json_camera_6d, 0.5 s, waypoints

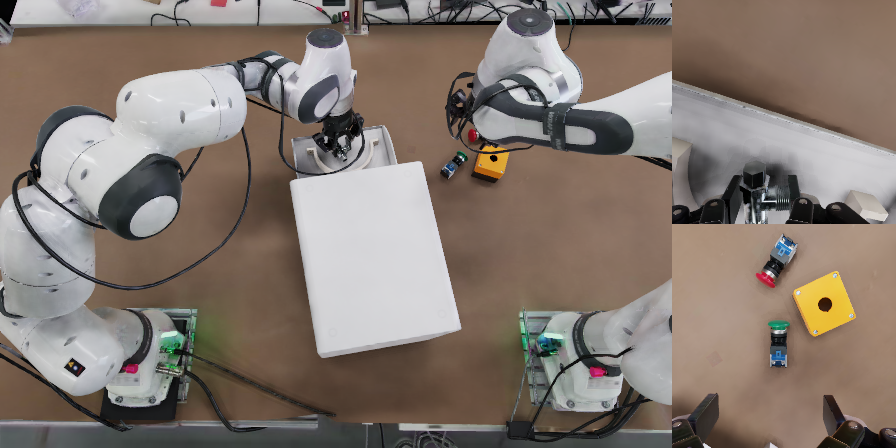R 316 -212 966, 2 32 95, 71 66 -24, 84. L 16 -201 1071, 9 43 90, 87 -48 14, 37. Camera 1056, -2 -32 -95
{"right": {"position": [0.316, -0.212, 0.966], "rotation": [0.706, -0.676, 0.212, 0.708, 0.665, -0.238], "gripper": 0.084}, "left": {"position": [0.016, -0.201, 1.071], "rotation": [-0.490, -0.766, 0.416, 0.867, -0.477, 0.144], "gripper": 0.037}}

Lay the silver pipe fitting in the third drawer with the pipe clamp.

{"right": {"position": [0.316, -0.212, 0.966], "rotation": [0.707, -0.676, 0.211, 0.707, 0.665, -0.239], "gripper": 0.084}, "left": {"position": [0.016, -0.201, 1.066], "rotation": [-0.491, -0.768, 0.412, 0.867, -0.476, 0.147], "gripper": 0.057}}
